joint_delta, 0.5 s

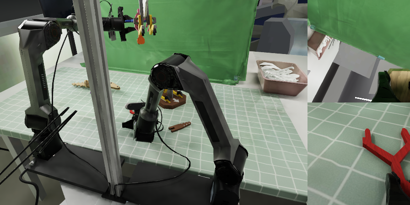R joints 75 124 -44 55 -57 -14, 247 55 9, 81 40 -43, 44 -90 1, 19. L joints 3 101 -88 -90 49 -18, 502 150 346, 69 -71 -12, 36 20 91, 24. Camera -390 -207 531, 81 25 -54, 29 -96 0

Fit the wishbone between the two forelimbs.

R496407502546531474481 L494502511492520516476
